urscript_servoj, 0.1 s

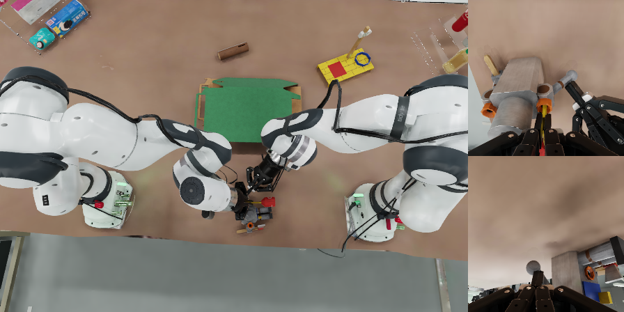R joints 67 16 5 -145 97 134 23, 4 -36 55, -61 52 -60, -64 -77 0, 0. L joints -77 10 -12 -143 55 177 125, -45 -34 125, 3 -45 -89, 100 6 0, 6. Camera -145 23 1114, 26 0 -96, 5 -100 1
servoj([1.1676, 0.2837, 0.0847, -2.5255, 1.6899, 2.3379, 0.3969]) # right
rq_move(255) # right
servoj([-1.3447, 0.1684, -0.2023, -2.4882, 0.9683, 3.0901, 2.1825]) # left
rq_move(239) # left

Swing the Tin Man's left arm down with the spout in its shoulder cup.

servoj([1.1710, 0.3272, 0.0887, -2.5200, 1.7328, 2.3283, 0.3412]) # right
rq_move(254) # left
